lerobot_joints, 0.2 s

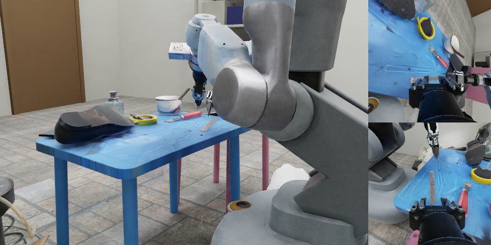R joints -42 32 -5 76 22 20 -83, 337 -250 21, -18 77 -61, 97 23 0, 46. L joints 62 -67 7 -128 -106 20 -63, 316 -82 98, 37 -62 -69, 20 -67 71, 31. Camera -202 897 274, 49 -84 -22, -86 -51 -1
{"right_j1.pos": -41.6, "right_j2.pos": 32.4, "right_j3.pos": -4.6, "right_j4.pos": 75.9, "right_j5.pos": 21.8, "right_j6.pos": 20.4, "right_j7.pos": -82.7, "right_grip.pos": 45, "left_j1.pos": 62.4, "left_j2.pos": -67.4, "left_j3.pos": 7.5, "left_j4.pos": -128.4, "left_j5.pos": -106.2, "left_j6.pos": 20.3, "left_j7.pos": -63.1, "left_grip.pos": 30}

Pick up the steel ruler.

{"right_j1.pos": -39.9, "right_j2.pos": 31.7, "right_j3.pos": -8.7, "right_j4.pos": 75.8, "right_j5.pos": 23.0, "right_j6.pos": 21.1, "right_j7.pos": -80.5, "right_grip.pos": 44, "left_j1.pos": 62.1, "left_j2.pos": -67.1, "left_j3.pos": 7.7, "left_j4.pos": -128.4, "left_j5.pos": -106.3, "left_j6.pos": 20.1, "left_j7.pos": -63.0, "left_grip.pos": 29}
